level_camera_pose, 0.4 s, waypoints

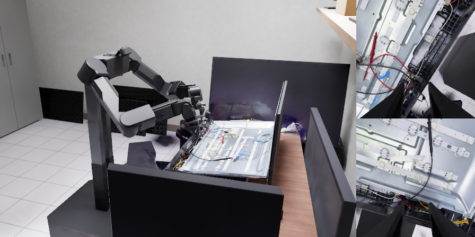R 96 679 1606, 32 95 -4, -3 -3 -100, 35. L 120 682 1851, 14 96 -24, -98 10 -16, 35. Base. Camera 875, 0 34 94, 100 0 0
R524670652532595496497497400035 L530671713514596476402510484035 B500500500

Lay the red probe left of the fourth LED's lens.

R524670652532595496497497400034 B520501500
